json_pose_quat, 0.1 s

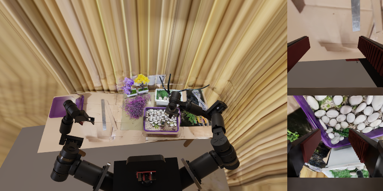R 440 -253 127, 25 -16 -96, 47 88 -3, 54. L 377 457 173, 1 -3 -100, -1 -100 3, 86. Camera -118 3 1385, 52 -1 -85, -5 -100 -2
{"right": {"position": [0.440, -0.253, 0.127], "rotation": [0.141, 0.238, 0.960, -0.048], "gripper": 0.054}, "left": {"position": [0.377, 0.457, 0.173], "rotation": [0.013, 1.000, -0.006, 0.007], "gripper": 0.086}}

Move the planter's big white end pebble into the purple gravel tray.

{"right": {"position": [0.461, -0.263, 0.116], "rotation": [0.111, 0.284, 0.952, -0.035], "gripper": 0.040}}
